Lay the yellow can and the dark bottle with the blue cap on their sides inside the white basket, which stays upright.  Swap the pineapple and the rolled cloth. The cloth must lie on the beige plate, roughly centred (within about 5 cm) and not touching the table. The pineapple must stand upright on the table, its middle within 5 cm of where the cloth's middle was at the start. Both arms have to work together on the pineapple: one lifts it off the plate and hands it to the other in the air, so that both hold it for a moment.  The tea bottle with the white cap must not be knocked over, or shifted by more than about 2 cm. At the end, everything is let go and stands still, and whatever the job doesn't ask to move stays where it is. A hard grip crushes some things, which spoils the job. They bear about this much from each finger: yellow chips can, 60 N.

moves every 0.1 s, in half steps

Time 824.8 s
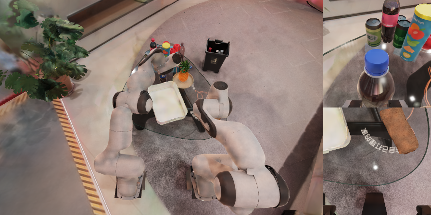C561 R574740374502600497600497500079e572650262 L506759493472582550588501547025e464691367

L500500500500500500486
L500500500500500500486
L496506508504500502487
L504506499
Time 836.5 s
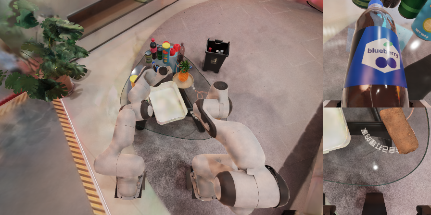C561 R574740374502600497600497500079e572650262 L499804507492583555589481541062e462732375

L502456489
L506428484
L509400477
L506374474
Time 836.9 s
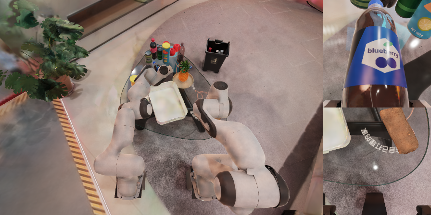C561 R574740374502600497600497500079e572650262 L501800506493584554589481540062e461727375

L501378477
L494396477
L490428482
L490456485
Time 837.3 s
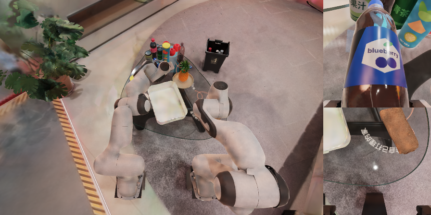C561 R574740374502600497600497500079e572650262 L502789504493584555590481540062e459715375

L490470490
L493474493
L493470497
L496466501
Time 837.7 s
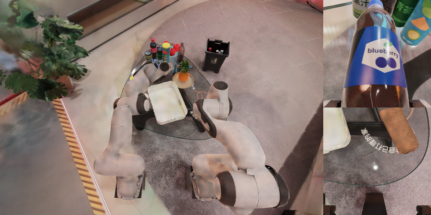C561 R574740374502600497600497500079e572650262 L501789502493584554589482541062e458713374

L497464502
L496472501
L497484499
hold
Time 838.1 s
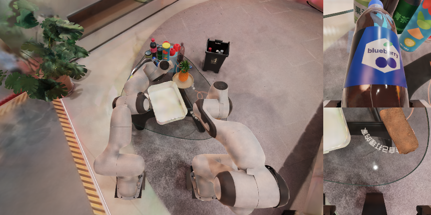C561 R574740374502600497600497500079e572650262 L501784503492583555589481542062e458709374

L502508499
L503510501
L502508503
L501504504
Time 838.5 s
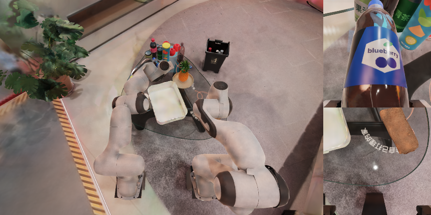C561 R574740374502600497600497500079e572650262 L501785502492583555589481541062e458709374

L502502506
L502502506
L502502506
L502502506
L502502506
L502492503
L503484501
L510470476
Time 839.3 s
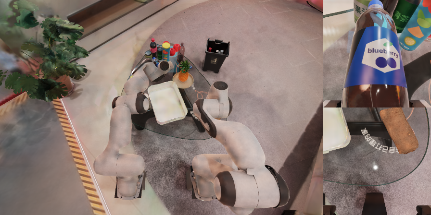C561 R574740374502600497600497500079e572650262 L501785502493583555589481541062e458708374

L519460450
L525458420500498500490
L528462396
L522466380
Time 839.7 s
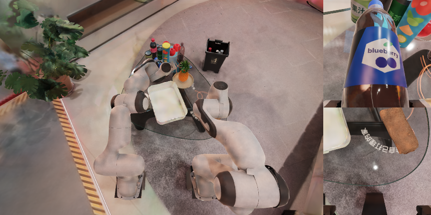C561 R574740374502600497600497500079e572650262 L507781496495582557589477540062e458701372

L509474399495496503490
L505478397495498503490
L503482396
L508484388
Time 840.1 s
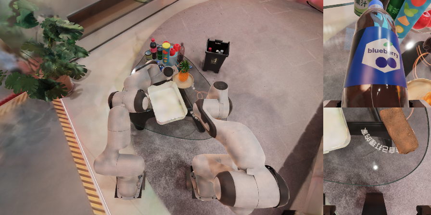C561 R574740374502600497600497500079e572650262 L510780484496582557588477541062e458690367

L506486399
L509484397499500506490
L510482394
L511482388499500503490
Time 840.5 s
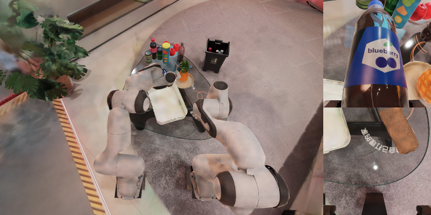C561 R574740374502600497600497500079e572650262 L515781472497582557589476539062e460683363

L504484403
L504484400498502504490
L503484398
L506486392501504504490
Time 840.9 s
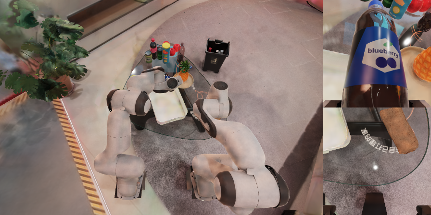C561 R574740374502600497600497500079e572650262 L518781460499583556589476538062e462676358

L501486407
L505488405501502504490
L505488402501502504490
L508492395502504503490
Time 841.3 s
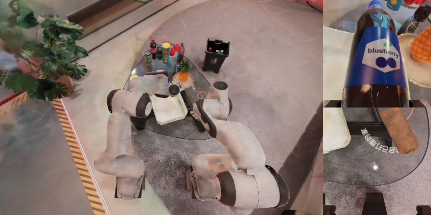C561 R574740374502600497600497500079e572650262 L522782448501583556591475535062e464672354

L502490411
L502498411501502504490
L502506411502504503490
L504514407
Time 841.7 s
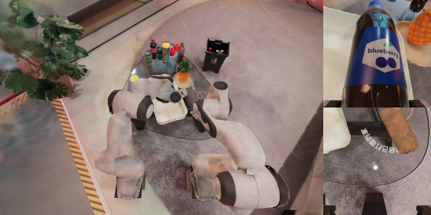C561 R574740374502600497600497500079e572650262 L526785438503583556592475532062e466669351

L503530416502504503490
L500538430
L496538445502502503490
L490524468
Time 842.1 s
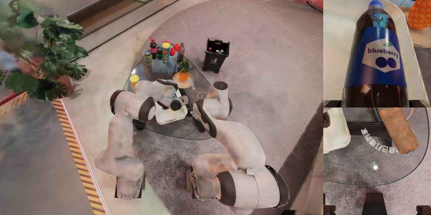C561 R574740374502600497600497500079e572650262 L528792426506583556592474528062e469669349

L489526484
L489528495
L490530500503496505490
L493530500503496505490
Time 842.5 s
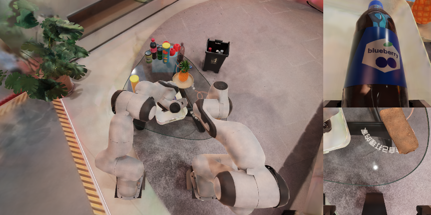C561 R574740374502600497600497500079e572650262 L527796424506583556593475528062e470670350

L496526505503498505490
L500520507
L501518509505498504490
L500518510505496504490
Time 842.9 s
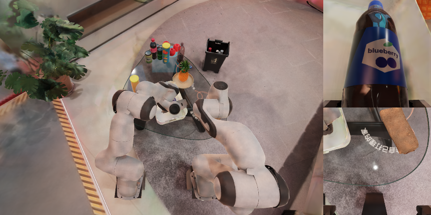C561 R574740374502600497600497500079e572650262 L527799423506583555593475528062e470672352

L500518510505496504490
L501514509505496504490
L501508509505498504490
L501504509505498504490
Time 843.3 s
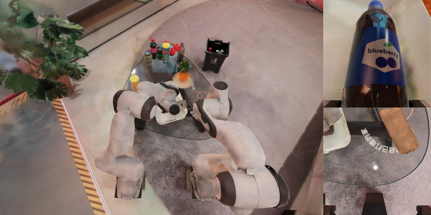C561 R574740374502600497600497500079e572650262 L527801424506583555593475528062e471673353

L501500509505498504490
L500498507505496504490
L500498507505496504490
L501500504
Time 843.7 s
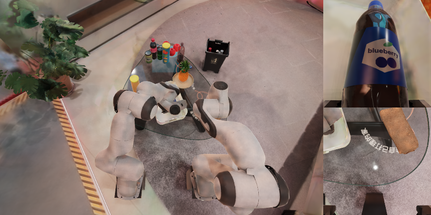C561 R574740374502600497600497500079e572650262 L527801424504582556593476528062e471674353

hold
hold
hold
L497500502
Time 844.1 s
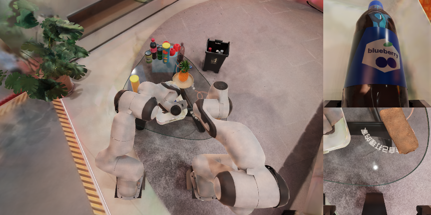C561 R574740374502600497600497500079e572650262 L527801424503582557593476529062e472674353

hold
hold
hold
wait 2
L501500497499500498517
